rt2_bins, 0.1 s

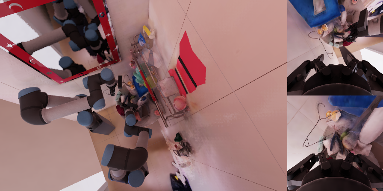R 337 184 95, 29 57 -77, 47 -78 -41, 64. L 326 300 313, -2 1 -100, -67 -74 0, 85. Camera 214 -149 1527, 19 20 -96, 72 -69 0

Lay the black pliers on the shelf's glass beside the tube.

0 130 130 125 127 127 129 64 128 128 128 128 128 128 0
